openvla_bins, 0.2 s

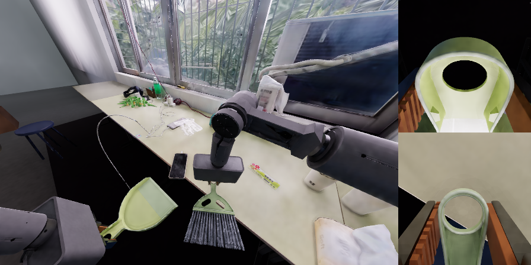R 54 186 417, 1 69 72, 100 6 -7, 23. L -241 272 292, 14 69 71, -78 -37 51, 37. Base. Camera 458, 1 -81 -59

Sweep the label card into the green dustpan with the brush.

147 122 134 133 138 132 0 140 131 126 128 127 128 0 128 128 129
